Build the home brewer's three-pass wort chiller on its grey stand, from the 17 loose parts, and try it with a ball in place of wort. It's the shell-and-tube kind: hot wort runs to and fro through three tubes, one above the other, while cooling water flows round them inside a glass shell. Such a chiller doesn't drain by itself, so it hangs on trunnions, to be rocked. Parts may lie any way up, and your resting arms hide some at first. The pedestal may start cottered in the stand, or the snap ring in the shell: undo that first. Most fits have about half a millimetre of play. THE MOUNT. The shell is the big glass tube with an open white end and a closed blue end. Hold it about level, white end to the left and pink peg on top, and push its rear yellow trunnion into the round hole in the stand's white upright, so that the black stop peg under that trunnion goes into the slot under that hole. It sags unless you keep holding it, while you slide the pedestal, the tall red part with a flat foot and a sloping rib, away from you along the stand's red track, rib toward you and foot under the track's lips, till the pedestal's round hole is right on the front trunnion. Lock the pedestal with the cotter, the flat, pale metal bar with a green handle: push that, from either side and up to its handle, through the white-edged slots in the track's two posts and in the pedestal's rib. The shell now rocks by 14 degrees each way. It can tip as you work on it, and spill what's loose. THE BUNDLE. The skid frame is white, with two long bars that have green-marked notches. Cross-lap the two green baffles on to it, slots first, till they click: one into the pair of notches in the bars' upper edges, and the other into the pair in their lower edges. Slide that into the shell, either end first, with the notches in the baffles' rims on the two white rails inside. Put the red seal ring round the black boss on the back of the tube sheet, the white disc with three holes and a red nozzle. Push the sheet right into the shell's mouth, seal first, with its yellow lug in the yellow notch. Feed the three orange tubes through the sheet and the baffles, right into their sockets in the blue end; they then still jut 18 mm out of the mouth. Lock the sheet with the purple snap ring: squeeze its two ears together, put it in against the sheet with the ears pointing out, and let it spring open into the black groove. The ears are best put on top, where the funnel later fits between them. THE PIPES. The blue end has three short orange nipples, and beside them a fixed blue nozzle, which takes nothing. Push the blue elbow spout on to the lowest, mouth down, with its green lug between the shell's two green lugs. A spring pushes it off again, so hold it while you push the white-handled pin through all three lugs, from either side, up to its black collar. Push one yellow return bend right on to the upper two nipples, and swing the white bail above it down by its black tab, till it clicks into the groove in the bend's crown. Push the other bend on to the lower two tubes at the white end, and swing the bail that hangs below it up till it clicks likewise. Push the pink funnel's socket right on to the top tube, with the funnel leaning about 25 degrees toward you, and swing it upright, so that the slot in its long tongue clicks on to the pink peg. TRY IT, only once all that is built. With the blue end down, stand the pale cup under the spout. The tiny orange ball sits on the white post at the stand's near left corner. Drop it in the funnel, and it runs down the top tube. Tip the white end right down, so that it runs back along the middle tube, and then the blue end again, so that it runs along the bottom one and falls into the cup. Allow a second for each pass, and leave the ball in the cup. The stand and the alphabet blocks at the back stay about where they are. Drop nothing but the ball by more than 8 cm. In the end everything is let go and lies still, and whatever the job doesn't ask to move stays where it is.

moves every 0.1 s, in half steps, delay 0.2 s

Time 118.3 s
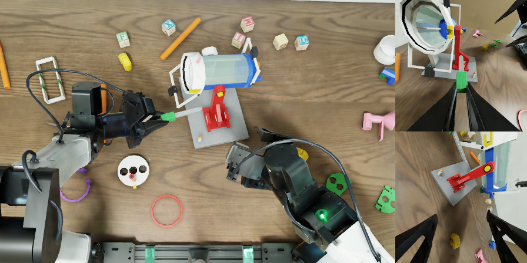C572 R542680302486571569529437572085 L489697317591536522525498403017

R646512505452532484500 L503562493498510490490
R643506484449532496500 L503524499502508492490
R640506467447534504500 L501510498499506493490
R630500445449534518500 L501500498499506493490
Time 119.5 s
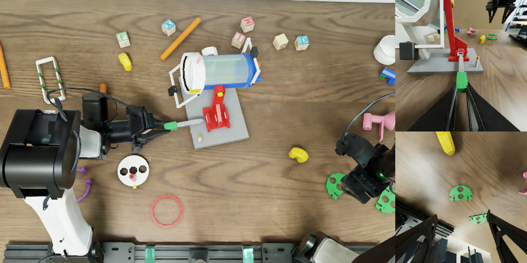C572 R597690285503600500574497568085 L490709317594529516517500401017

R497504501
R497504501
R497504501
R498504499
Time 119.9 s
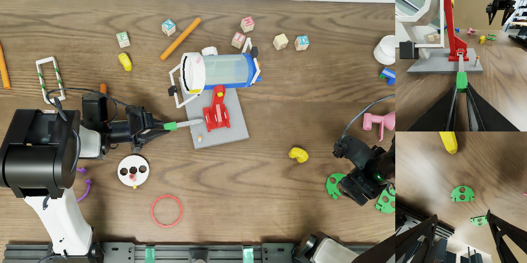C572 R597691285503600500573498568085 L490709317594529516517499401017

hold
hold
hold
hold
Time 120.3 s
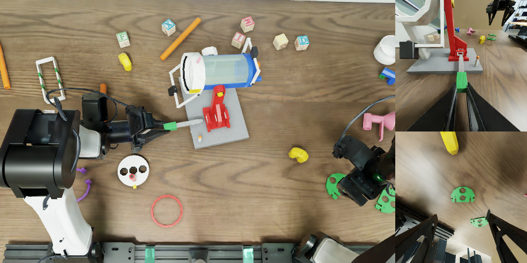C572 R596691285502600501573498568085 L490709317594529516517499401017

L503502504
L507502503499498502490
L511502505
L515502505
L513504502
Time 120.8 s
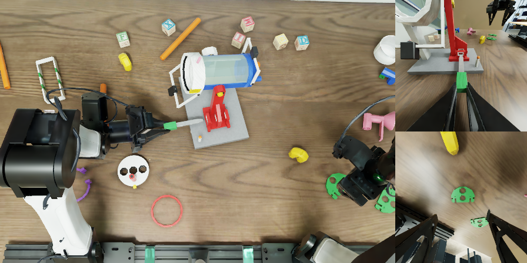C572 R596691285502600501573498568085 L490708317594529517517501401017

L510506498494498504490
L507506499494498504490
L507506499
L507504499
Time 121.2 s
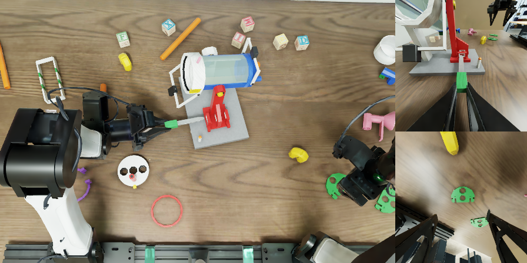C572 R596691285502600501573498568085 L491708318594529517518500402017

L507504499
L504502500
hold
hold
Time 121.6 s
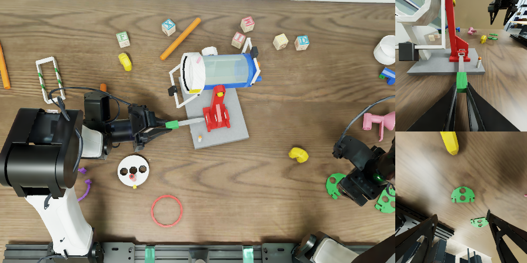C572 R596691285502600501573498568085 L491709318594531517518499402017

hold
hold
hold
L490494493502502496490
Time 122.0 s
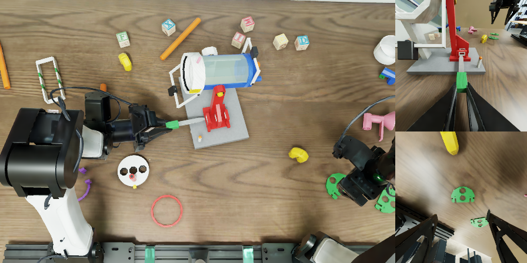C572 R596691285502600501573498568085 L492709317594531517518497402017

L477490487503504495490
L490490493504504497490
L505486504513502500490
L514482509514504498490
L513486506509502500490
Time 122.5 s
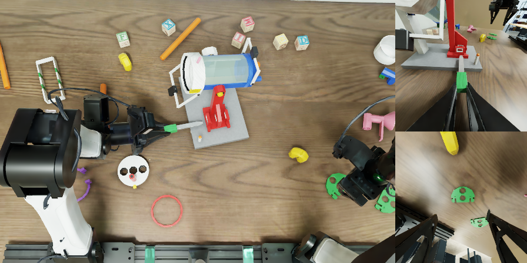C572 R596691285502600501573498568085 L490710316594532516518495402017

L508490502
L503492504
L500492504
L498490504
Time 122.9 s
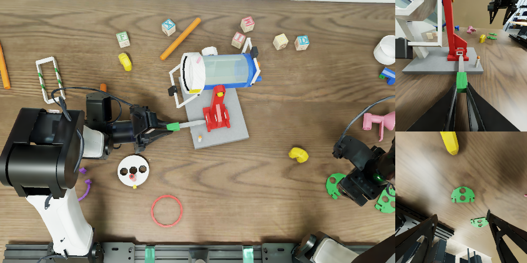C572 R596691285502600501573498568085 L492710316594531515517497402017

L498490504
L500490504
L501490503
L499494502
hold
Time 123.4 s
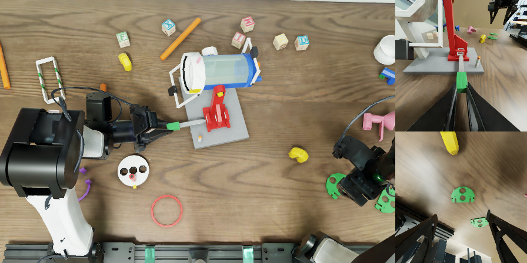C572 R596691285502600501573498568085 L492709317594531516517498402017

hold
hold
L502510496496500498490
L504522495492500498490
L508524493489500499490
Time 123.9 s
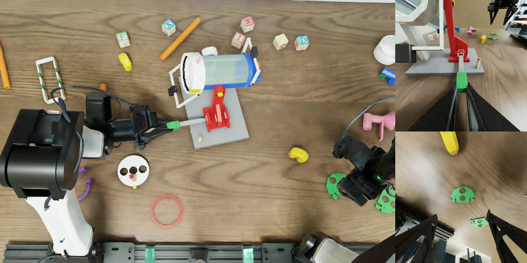C572 R596691285502600501573498568085 L492708318594531517517500402017

L511526490487500500490
L512524493488500501490
L514524493489500499490
L514524493489500499490
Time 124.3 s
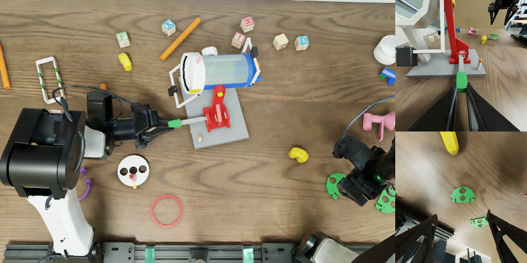C572 R596691285502600501573498568085 L493708318594531517518501402017

L515524492487500498490
L510512494491500500490
L506502496496500500490
hold
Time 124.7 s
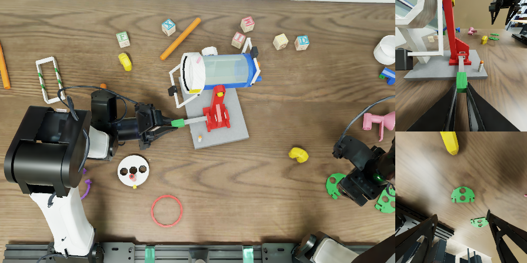C572 R596691285502600501573498568085 L496709319594530517517500402017

hold
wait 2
L505500504
L509498509
L513498510
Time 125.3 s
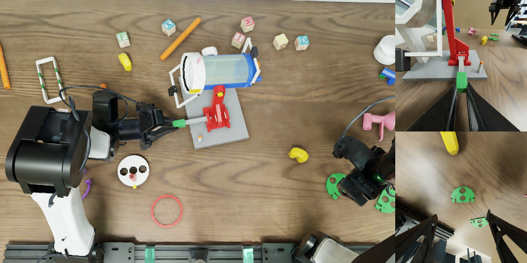C572 R596691285502600501573498568085 L496709318594530516517499402017

L514498513
L517498515
L522500515
L524500516
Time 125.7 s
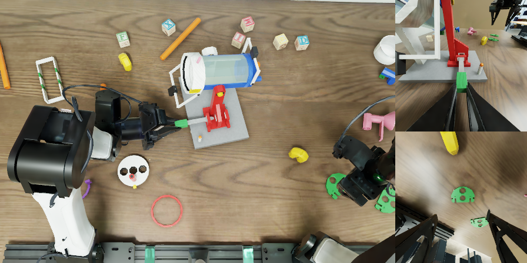C572 R596691285502600501573498568085 L498708319594531516517498402017

L526500515
L526502515
L528502516
L532502517
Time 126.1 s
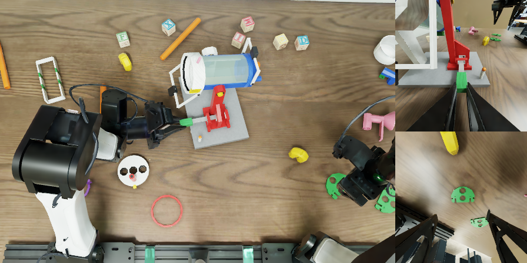C572 R596691285502600501573498568085 L501708319593532517519498402017

L533500518
L533500518
L533500520
L524502514
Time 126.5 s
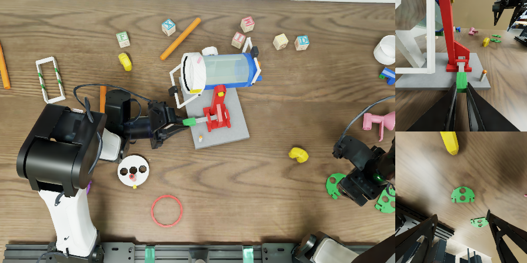C572 R596691285502600501573498568085 L503708320593532517519498402017

L518502509
L514502507
L514502507
L512504508
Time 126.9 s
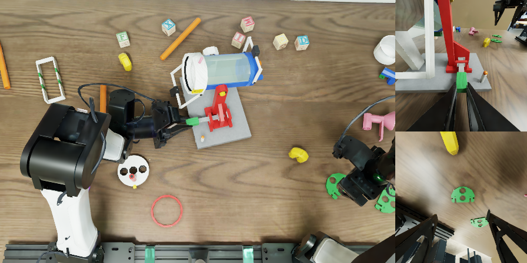C572 R596691285502600501573498568085 L505708320593532517519498402017

L512504508
L512502508
L512502508
L508502506
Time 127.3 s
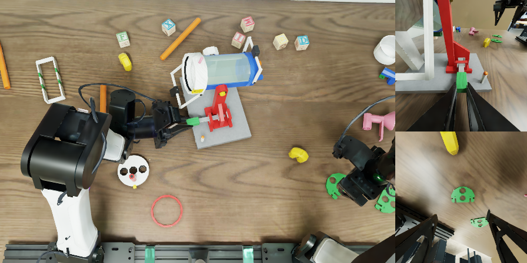C572 R596691285502600501573498568085 L505708320593532517519498402017

L505502504
hold
hold
L495502502
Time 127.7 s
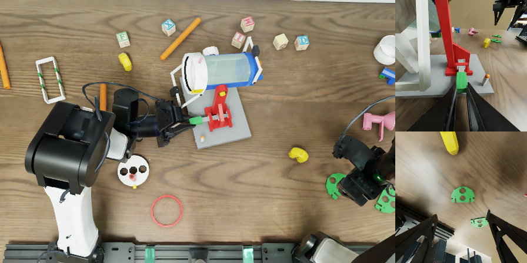C572 R596691285502600501573498568085 L507709321594531516517499402017

L496502500
L496502500
hold
L498504495498500499490
L500508491496498500490
L501508489496496500490
L502508492493496501490
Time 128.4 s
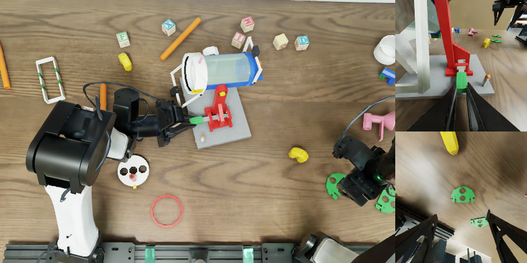C572 R596691285502600501573498568085 L507709321594530516517500401017

L499508493493494501490
L501510494495494502490
L498502495496494503490
L495492497496494505490
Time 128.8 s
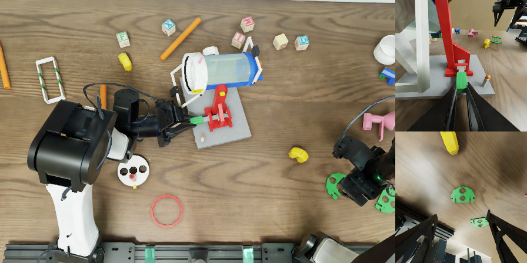C572 R597691285502600501573498568085 L507709321594530517518499402017

L496500494496494505490
L499504488496496503490
L491510500500494504490
L482512509502492505490
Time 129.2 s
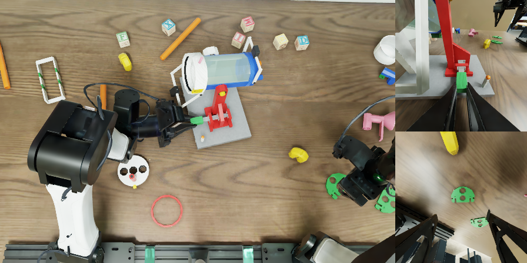C572 R597691285502600501573498568085 L508709321594530517518498402017

L483500512505494504490
L487486514505494503490
L497484507508496502490
L507482503511498501490
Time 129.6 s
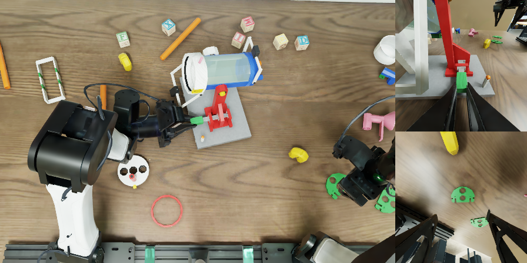C572 R597691285502600501573498568085 L507709321594530517518499402017

L505492503504498502490
L500502500497496501490
hold
hold
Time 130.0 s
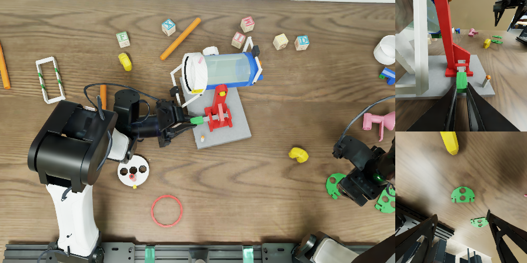C572 R597691285502600501573498568085 L508709321594530517518499402017

hold
hold
L504502502
L506502501
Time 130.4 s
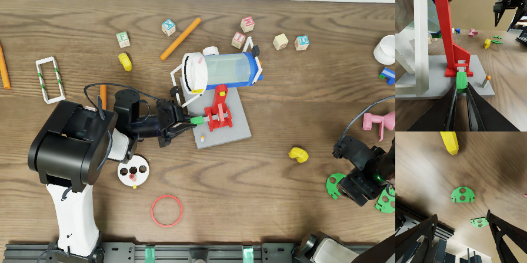C572 R597691285502600501573498568085 L508709321594530517518498402017

L511502501
L511502501
L514502502
L516502503
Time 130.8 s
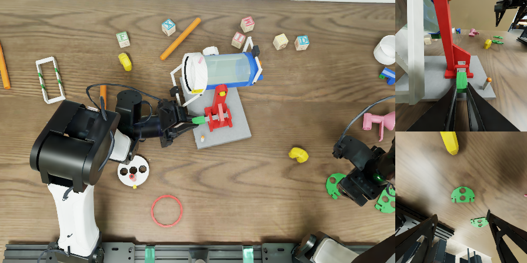C572 R597691285502600501573498568085 L509709321594530518519499402017

L515502505
L515500505
L513500506
L509502504
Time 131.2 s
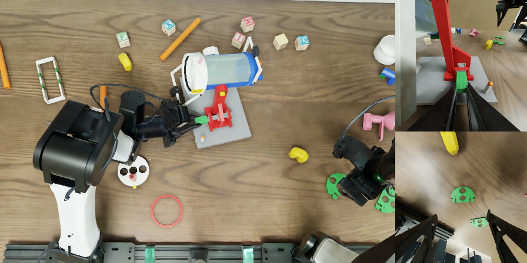C572 R597691285502600501573498568085 L511709321593530519520498402017

L507502503
L505502503
L505502503
L505502503
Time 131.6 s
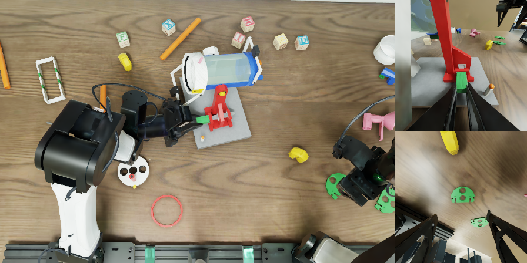C572 R597691285502600501573498568085 L512709321593530519520498402017

L504502502
L503500504
L503500504
L503500504
L503500504
L503500504
L503500504
L503500504
L503500504500500500514
L503500504500500500512
L504500502499500502510
L496508494
L495506496
L495502496
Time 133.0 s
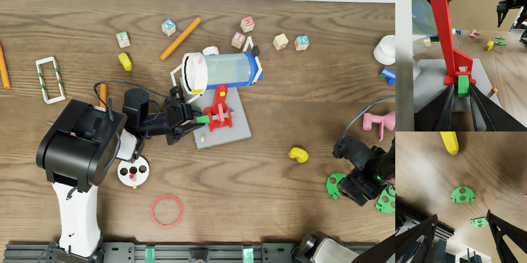C572 R597691285502600501573498568085 L513708322594530518520499402028

L495502496
L495502496
L495500496
L495500496
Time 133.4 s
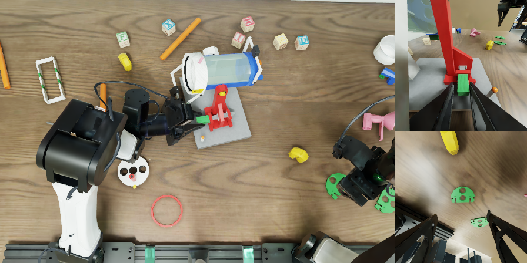C572 R597691285502600501573498568085 L513709322593531518520498402028

L497500496
hold
hold
hold
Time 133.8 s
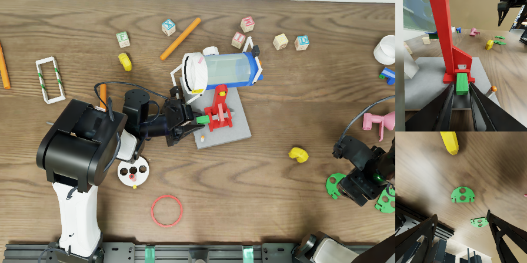C572 R597691285502600501573498568085 L512709322593531518520497402028

L500496500
L500496500
L500496500
L499496502
L501494503
L502496501
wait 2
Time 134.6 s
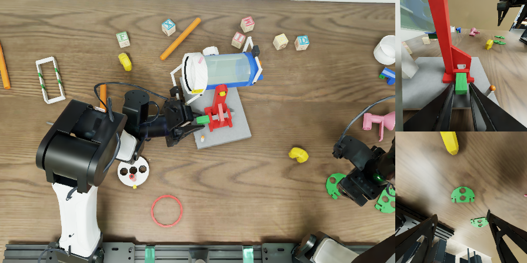C572 R597691285502600501573498568085 L512709321593531518520498402028

hold
L485496490500502500536
L467494480500504500536
L466492479501504498517
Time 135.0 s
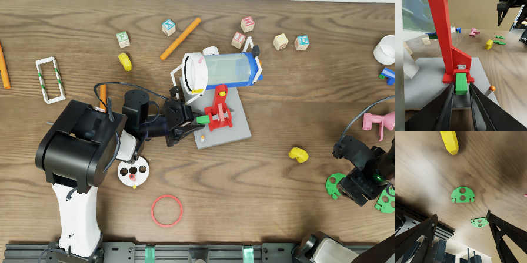C572 R597691285502600501573498568085 L512709321593532518520498402047

L472490484502504496500
L481490484502506496500
L483492485499506497500
L480490486499506497500
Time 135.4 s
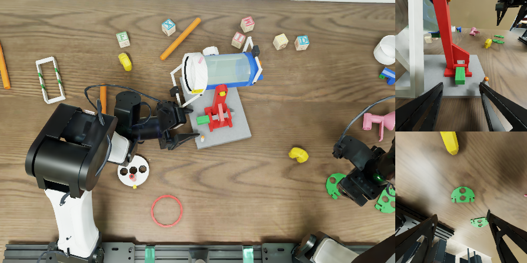C572 R597691285502600501573498568085 L507708319593532519521498402064

L480490486502506496500
L480490486502506496500
L483492485500506496500
L482492487500506496500
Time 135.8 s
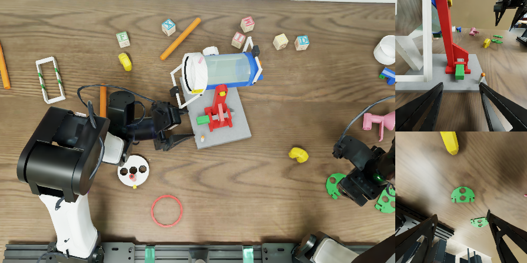C572 R597691285502600501573498568085 L504707319593532519521498402064

L482492487500504496500
L477496498496496498500
L473502505492488503500
L453506524488472507500
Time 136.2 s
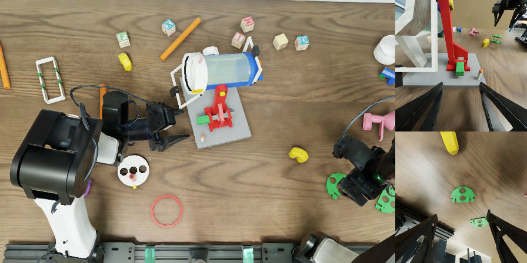C572 R597691285502600501573498568085 L501706318593532520522498402064

L436510541488458512500
L398514560483434516500
L369520571478416518500
L342520567474402517500
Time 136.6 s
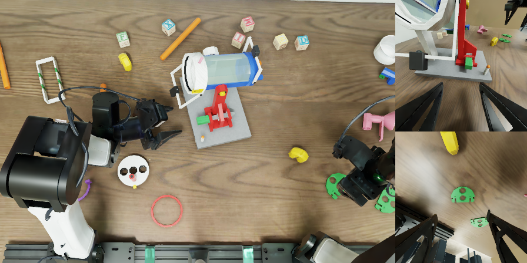C572 R597691285502600501573498568085 L492706323586538535539497408064

L328520560474394517500
L317518539476392513500
L310514527480392510500
L307510506483390507500
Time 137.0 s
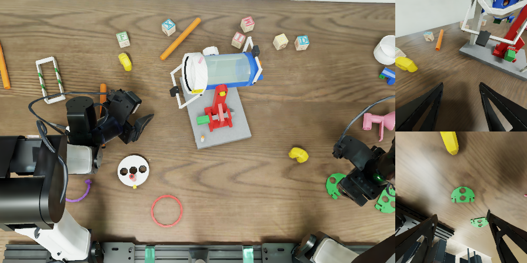C572 R597691285502600501573498568085 L469707333555550567579496439064

L308508489486392507500
L311502465489392504500
L313500451492392503500
L343498472498410504500
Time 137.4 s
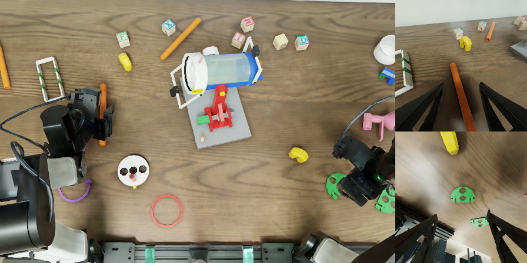C572 R597691285502600501573498568085 L437707334506557582600499494064

L371500496505426504500
L414512519504452502500
L440524533501472498500
L462518528501484498500
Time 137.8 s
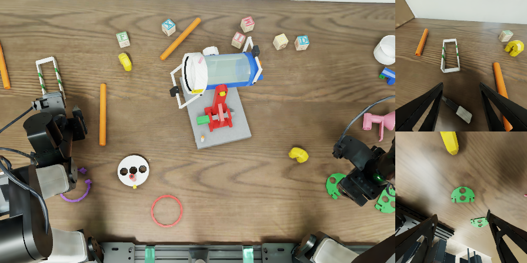C572 R597691285502600501573498568085 L421707333478556580597502525064

L475508519504490497500
L482502514504492497500
L485504513504492497500
L486504511501492498500
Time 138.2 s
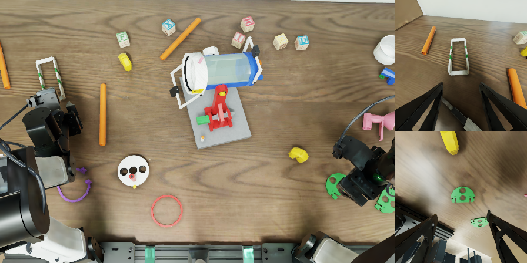C572 R597691285502600501573498568085 L418708336475556579596502529064

L486504511501494498500
L489502508
L494504504
L497502501
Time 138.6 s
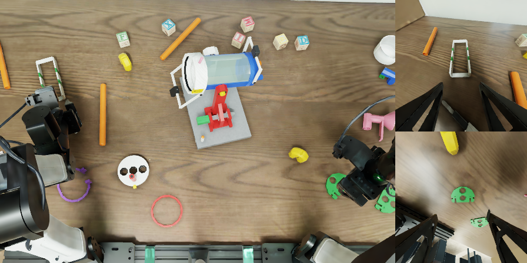C572 R597691285502600501573498568085 L417708337474556579595502531064

hold
hold
hold
hold
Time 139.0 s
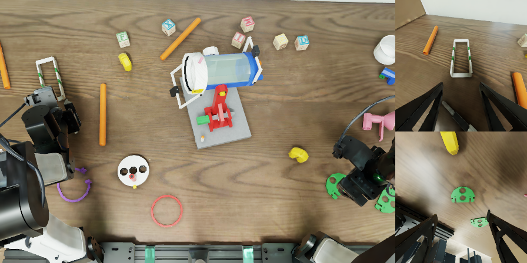C572 R597691285502600501573498568085 L416709337473556578595501532064

L493508514502500496500
L488516530
L486526540503502495500
L491528542503504493500
L494526535501504494500
L500522529500506496500
